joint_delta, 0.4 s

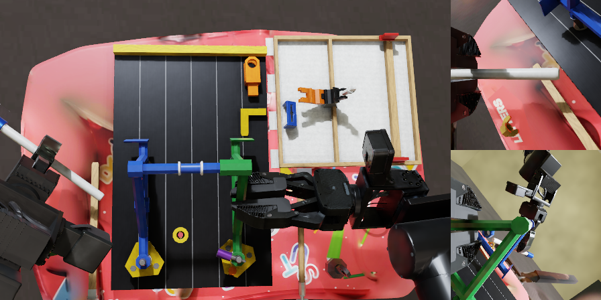R joints -6 -26 20 -71 -34 12 81, 328 -74 132, 1 100 0, 79 -1 -61, 14. L joints -24 54 -67 -118 -68 34 -68, 399 233 91, 45 12 -88, -75 59 -30, 14. Camera 301 7 858, 14 -8 -99, -1 -100 8

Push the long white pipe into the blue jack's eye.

R502500502499502501498486 L603449518453367701444486
